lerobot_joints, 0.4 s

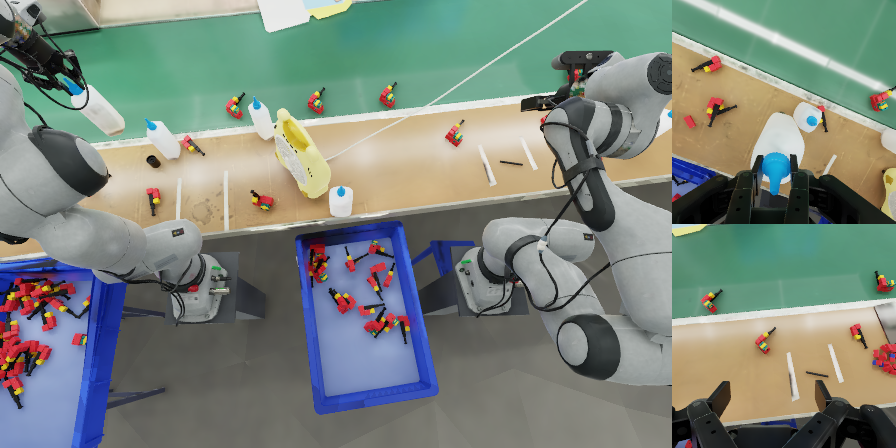R joints -5 -64 -5 -159 0 123 -9, 347 -528 410, 48 1 -88, 0 -100 -1, 89. L joints 19 -9 10 -110 -1 99 -1, 448 718 406, 1 -5 -100, 49 -87 5, 31. Camera -221 25 1179, 32 -1 -95, -3 -100 0
{"right_j1.pos": -4.7, "right_j2.pos": -64.3, "right_j3.pos": -5.3, "right_j4.pos": -158.9, "right_j5.pos": 0.2, "right_j6.pos": 122.8, "right_j7.pos": -8.7, "right_grip.pos": 100, "left_j1.pos": 18.6, "left_j2.pos": -8.8, "left_j3.pos": 9.7, "left_j4.pos": -109.6, "left_j5.pos": -0.9, "left_j6.pos": 99.1, "left_j7.pos": -1.1, "left_grip.pos": 35}

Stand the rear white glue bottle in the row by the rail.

{"right_j1.pos": -4.7, "right_j2.pos": -64.3, "right_j3.pos": -5.3, "right_j4.pos": -158.9, "right_j5.pos": 0.2, "right_j6.pos": 122.8, "right_j7.pos": -8.7, "right_grip.pos": 100, "left_j1.pos": 16.4, "left_j2.pos": -12.0, "left_j3.pos": 5.7, "left_j4.pos": -108.9, "left_j5.pos": 1.5, "left_j6.pos": 96.3, "left_j7.pos": -8.6, "left_grip.pos": 0}
